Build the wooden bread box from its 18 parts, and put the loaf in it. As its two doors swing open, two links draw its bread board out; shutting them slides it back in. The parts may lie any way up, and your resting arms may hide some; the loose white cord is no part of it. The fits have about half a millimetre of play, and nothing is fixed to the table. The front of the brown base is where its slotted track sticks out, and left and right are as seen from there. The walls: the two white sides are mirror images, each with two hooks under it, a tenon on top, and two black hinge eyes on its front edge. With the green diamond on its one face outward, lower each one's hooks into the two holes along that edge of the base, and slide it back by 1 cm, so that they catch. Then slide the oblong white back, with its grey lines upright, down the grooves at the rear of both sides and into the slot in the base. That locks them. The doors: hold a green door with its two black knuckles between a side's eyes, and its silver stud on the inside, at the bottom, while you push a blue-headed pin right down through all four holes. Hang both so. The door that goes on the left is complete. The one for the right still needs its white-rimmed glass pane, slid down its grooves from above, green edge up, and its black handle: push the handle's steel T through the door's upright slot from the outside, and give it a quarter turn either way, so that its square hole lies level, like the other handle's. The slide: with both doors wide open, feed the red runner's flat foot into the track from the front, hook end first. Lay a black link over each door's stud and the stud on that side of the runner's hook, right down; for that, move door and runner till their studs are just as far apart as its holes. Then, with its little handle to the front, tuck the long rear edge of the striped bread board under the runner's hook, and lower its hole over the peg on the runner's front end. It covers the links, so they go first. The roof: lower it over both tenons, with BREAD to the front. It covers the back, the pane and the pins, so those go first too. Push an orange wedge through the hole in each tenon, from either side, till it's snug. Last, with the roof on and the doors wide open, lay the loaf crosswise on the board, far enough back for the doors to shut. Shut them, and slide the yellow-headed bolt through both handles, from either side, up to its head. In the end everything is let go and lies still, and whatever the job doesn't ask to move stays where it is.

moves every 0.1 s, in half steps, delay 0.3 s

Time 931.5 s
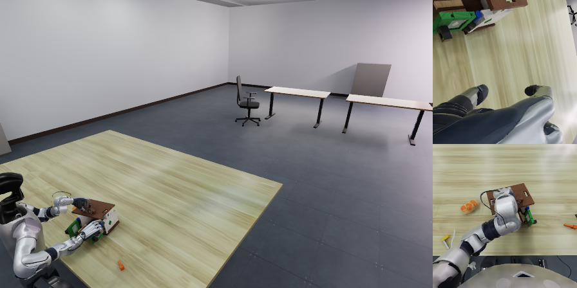C524 R354726482515562577554430546040e324701407 L311735531538592490531497595013e259728512

hold
L498496501
L498496501
L498496501
L498496501
L498496501
L498496501
L498496501
hold
L498496501503498498490
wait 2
L498496501
L498496501
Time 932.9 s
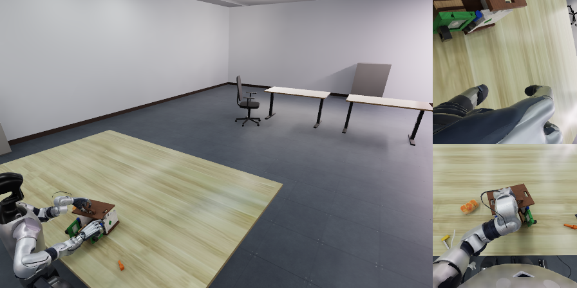C524 R354726482515562577554430546041e324701407 L311735531538592490530498595013e260728512

L498496501
L498496501
hold
hold
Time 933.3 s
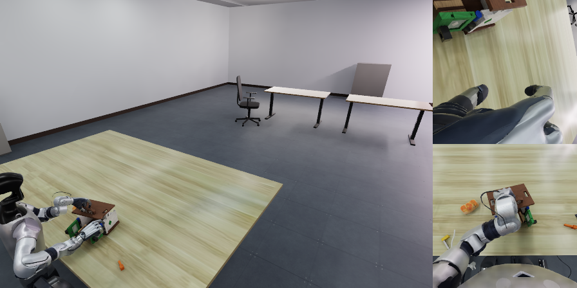C524 R354726482515562577554430546041e324701407 L311735531539592490530497595013e259728512

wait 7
L499498503
hold
hold
L499498503e499506491
L499498503e499506491
L499498503e499506491
L499498503e499506491
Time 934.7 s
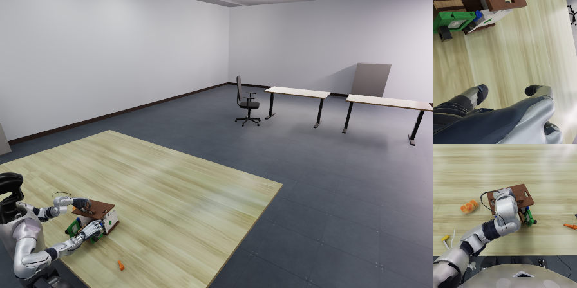C524 R354726482515562577554430546041e324701407 L311735530539592490530497595013e259728512

L499498503e499506491
L499496503
L498494504
L499496503
Le500506493
Le500506493
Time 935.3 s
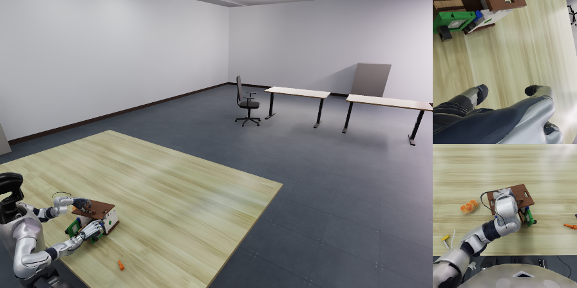C524 R354726482515562577554430546041e324701407 L310735531539592491530497595013e259728512

hold
L498498504
hold
hold
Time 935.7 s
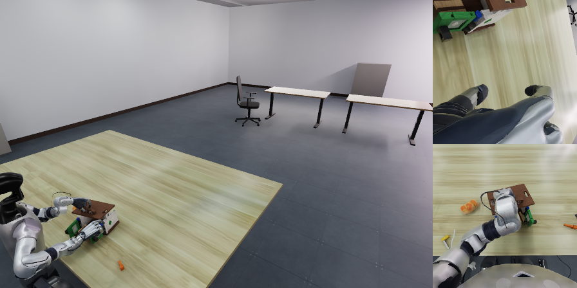C524 R354726482515562577554430546041e324701407 L311735531539592490530497595013e259728512

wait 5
L499496503e500506493
L501496502
L501494502
L499494503
hold
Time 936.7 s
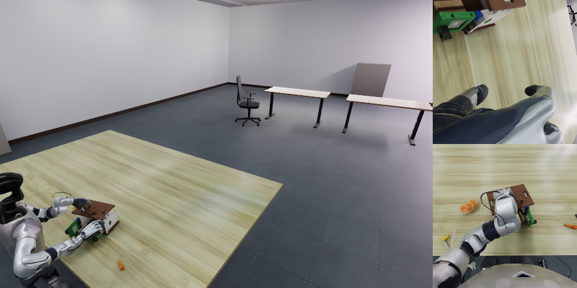C524 R354726482515562577554430546041e324701407 L310736531539592490530498595013e259728512

Le500506493
L501496502e502506492
L499496503e500506493
L499496506
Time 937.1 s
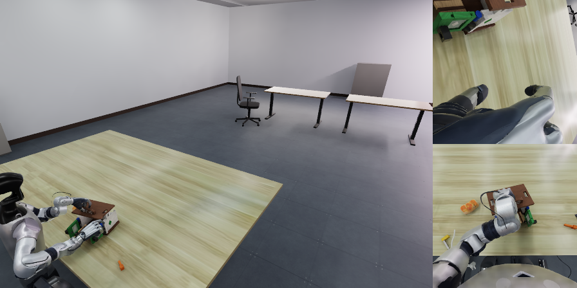C524 R354726482515562577554430546041e324701407 L310736531539592490530497595013e259728512

L499496506
hold
hold
hold
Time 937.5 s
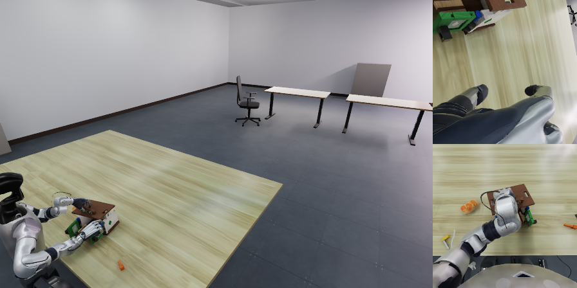C524 R354726482515562577554430546041e324701407 L311735531539592490530497595013e259729512

hold
hold
L498498504
L497498502504498500490
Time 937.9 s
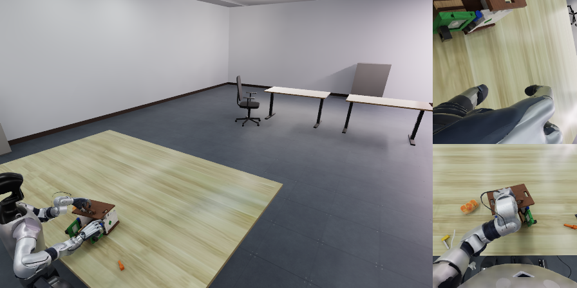C524 R354726482515562577554430546041e324701407 L311735531539592490530497595013e259728512

L497498502
Le498506494
Le499506491
L499496503e499508491
L499496503e499508491
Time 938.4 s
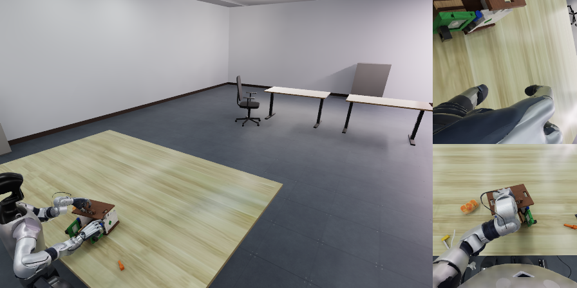C524 R354726482515562577554430546041e324701407 L310736531538592491530497595013e259728512

L499496503
L498496504
hold
hold
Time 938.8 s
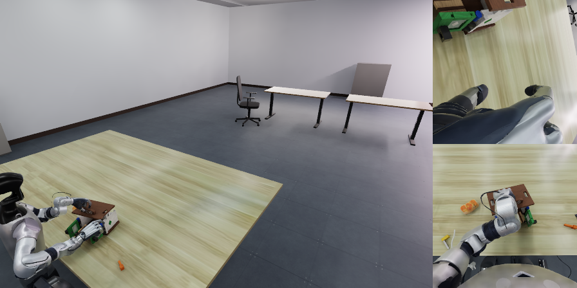C524 R354726482515562577554430546041e324701407 L310736531539592491530497595013e259728512

hold
hold
hold
L502502503
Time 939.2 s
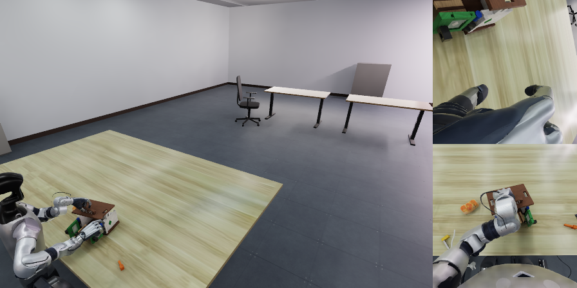C524 R354726482515562577554430546041e324701407 L310736531539592491530496595013e259728512

L504506507
L504508510
L502510503e500512486
L501512497492502503490e500512486
L501514494490504504490
L502506499494504502490
L503510493492504503490
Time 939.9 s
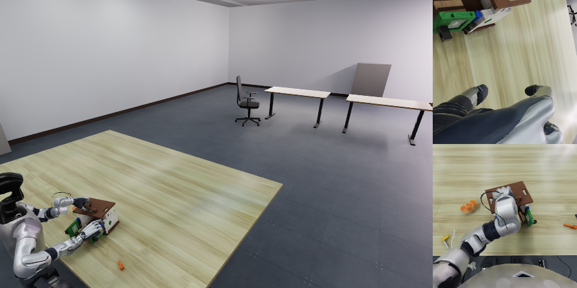C524 R354726482515562577554430546041e324701407 L311735532541591496528492596013e259729512

L504512491491504501490
L505512490489504502490
L504512491489504502490
L502512489489504502490
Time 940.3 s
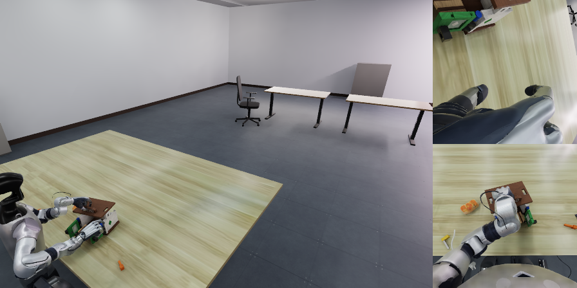C524 R354726482515562577554430546041e324701407 L310735533541591497527491596013e259730511

L501512490490504504490
L502512492490504504490
L502512492492504503490
L503510493492504503490
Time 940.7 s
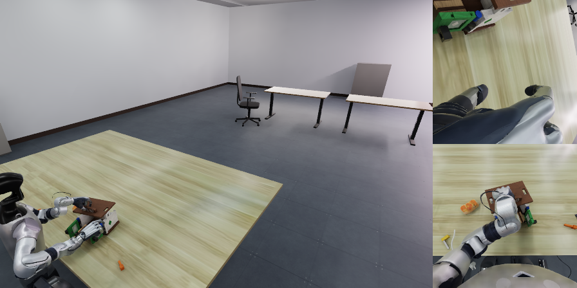C524 R354726482515562577554430546041e324701407 L311735533541591497527491596013e259730510

L501506494
L501504497
hold
hold
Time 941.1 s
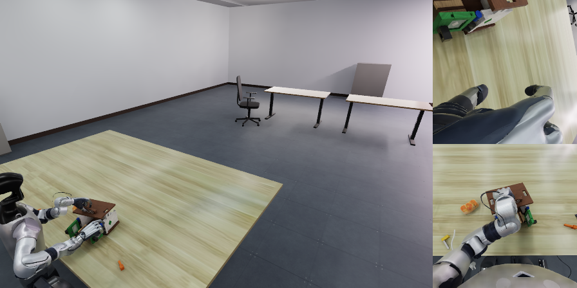C524 R354726482515562577554430546041e324701407 L311736532540592493529495596013e259730510

hold
hold
L502500499
L504500500502498499490
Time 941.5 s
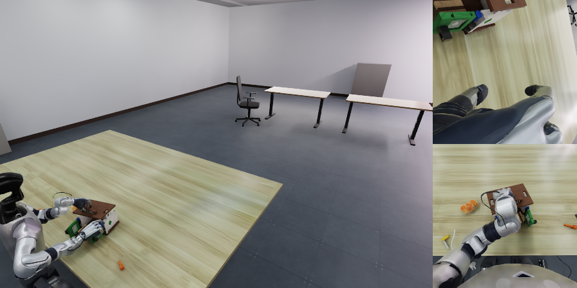C524 R354726482515562577554430546041e324701407 L311737532539592492529496596013e259730510

L504502500
L504502500503498498490e505512478
L501502502e502512477
L501504502
L499504503
L500506500
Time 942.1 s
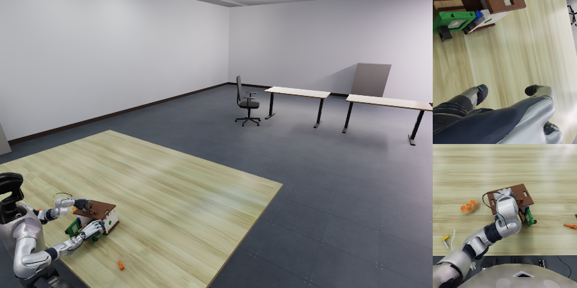C524 R354726482515562577554430546041e324701407 L312738532540591493528495596013e259731509

L499510498
L501510497
L501506497
L501504497
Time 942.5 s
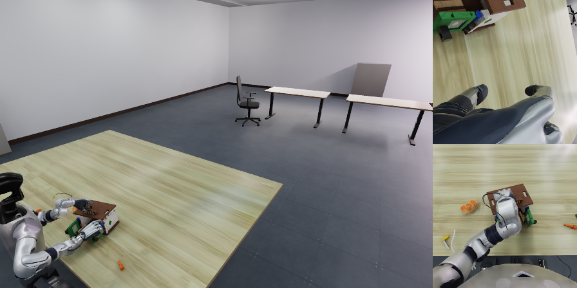C524 R354726482515562577554430546041e324701407 L311738532540592494528494596013e259732507

hold
hold
hold
hold
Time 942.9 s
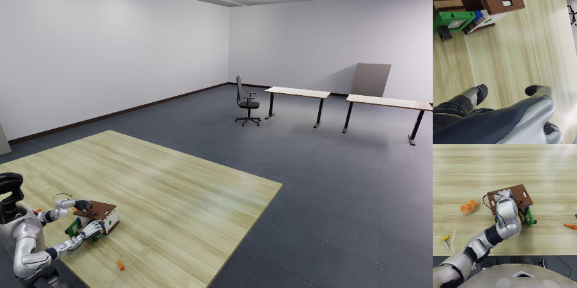C524 R354726482515562577554430546041e324701407 L311739532540591495528493596013e259732507

L499512498
L500522500
L500520500
L500520500
L499518498
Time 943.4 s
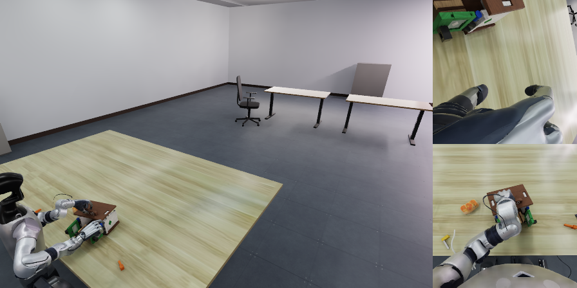C524 R354726482515562577554430546041e324701407 L311740532541591495528493596013e258732506

L499520498
L500518500
L500520500498502501490
L500518500
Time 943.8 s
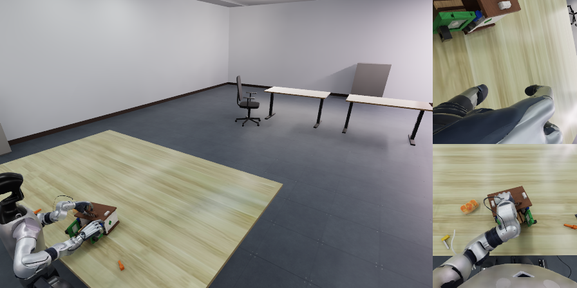C524 R354726482515562577554430546041e324701407 L311743532541591495528493596013e257733505

L500514500
L499508498
L499506498
L499506498
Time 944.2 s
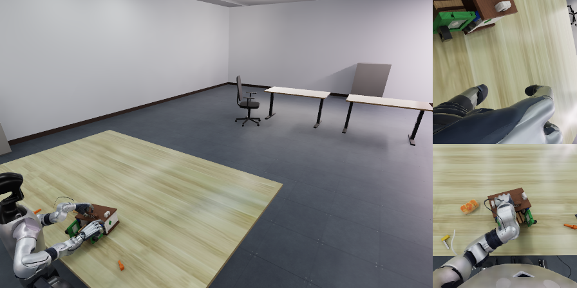C524 R354726482515562577554430546041e324701407 L311746532541591494528494596013e257734504

L499506498
L499506498
L497506499
L497506499
L497504499
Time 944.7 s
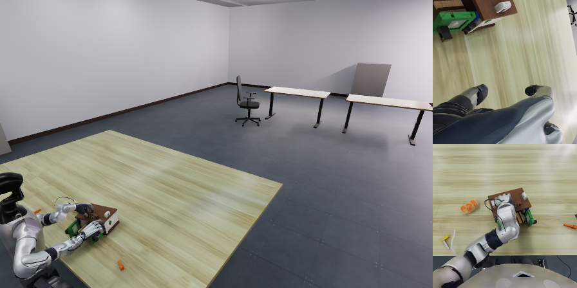C524 R354726482515562577554430546041e324701407 L312746532541591495529493596013e257734504

L497504499
L497504499
L497504499
L497504499
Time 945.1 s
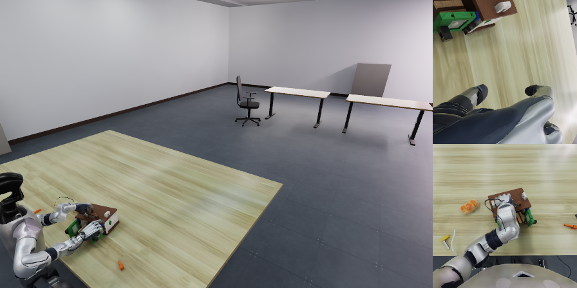C524 R354726482515562577554430546041e324701407 L312746532541591495528493596013e256734504

L497504499
L497504499
hold
hold
hold
L498502501498502501515
L500500504498502501515
L502500503498502501512
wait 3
L496480500
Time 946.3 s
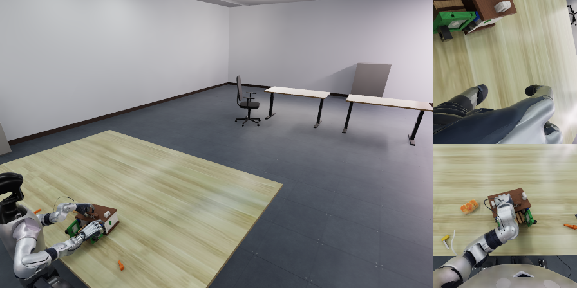C524 R354726482515562577554430546041e324701407 L312746533540591494529493595021e256734505

L490462499
L483444506502496499515
L481434515505494497515
L475452542503486498508
L473474565502478499500
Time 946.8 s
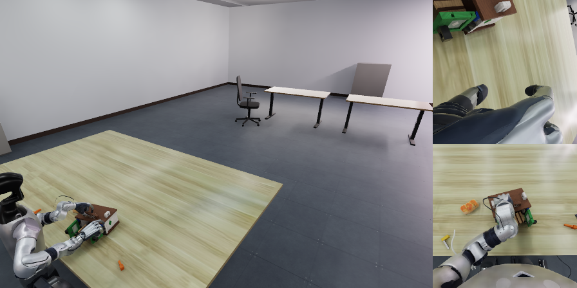C524 R354726482515562577554430546041e324701407 L310744532538592491530498595027e256733507

L470488579500474500500
L482494557497482499500
L476494556497482499500
L471496562497480499500
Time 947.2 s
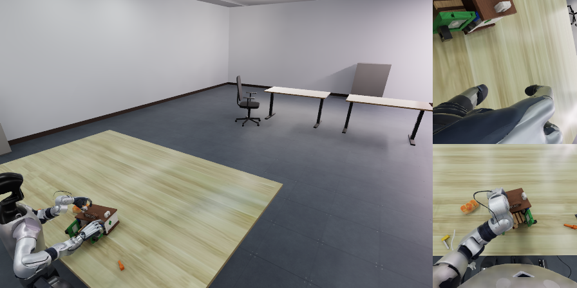C524 R354726482515562577554430546041e324701407 L306739539538592494521498598033e256731511

L460496575498474501500
L473494555500482500500
L470496553502482499500
L462498555502480499500
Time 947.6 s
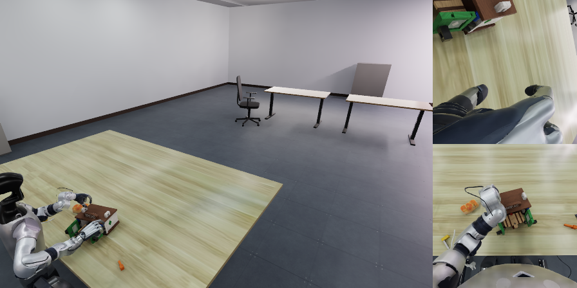C524 R354726482515562577554430546041e324701407 L300740549537593495509502600033e254729514

L450498567500474500500
L465496549500482500500
L461496546500482500500
L453498549502480499500
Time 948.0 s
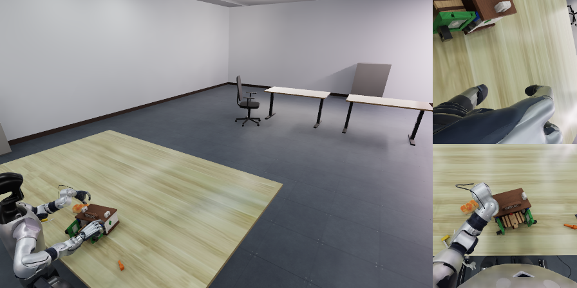C524 R354726482515562577554430546041e324701407 L293742560536593498495504600033e252727517

L441502559502474499500
L459500543502482499500
L453502537502482499500
L444504538502480499500
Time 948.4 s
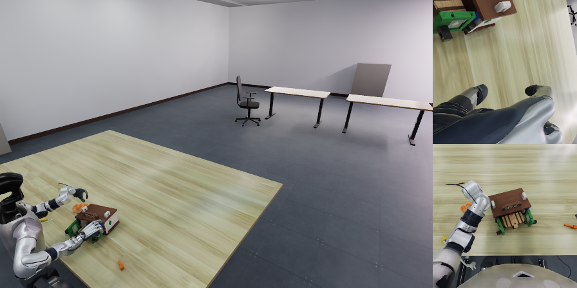C524 R354726482515562577554430546041e324701407 L285743567535594500483506598033e250727519

L429506545502474499500
L453500535503482498500
L450502530503482498500
L440506529503480498500
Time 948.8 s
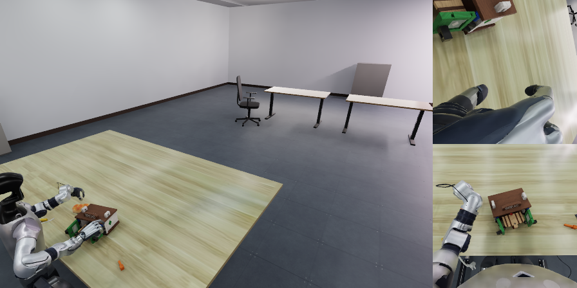C524 R354726482515562577554430546041e324701407 L275746573535594502471509595033e247726519

L423510532504474500500
L447502525504482500500
L446502520504482500500
L436504519506480498500
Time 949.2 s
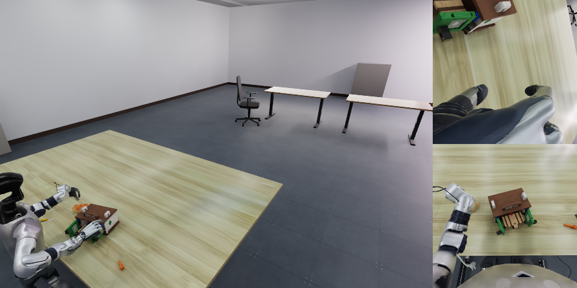C524 R354726482515562577554430546041e324701407 L266749577535594505462510592033e245727520

L421508522506474498500
L445500518506482498500
L443500515507482500500
L434504512507480500500
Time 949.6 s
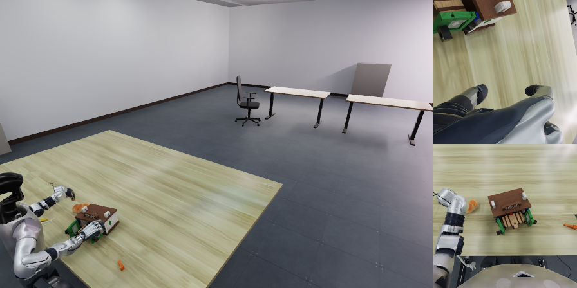C524 R354726482515562577554430546041e324701407 L254753579534593509449510586033e241728519

L418508510507476500500
L443500511507482500500
L442502506509482499500
L434504504510480501500
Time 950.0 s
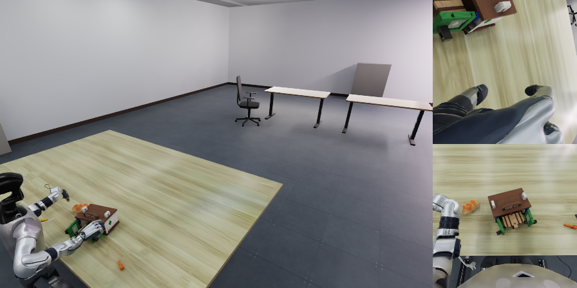C524 R354726482515562577554430546041e324701407 L243756580534593514439510579033e237729517

L418508502510476501500
L445494507510484501500
L442498502510484501500
L431502496510480501500
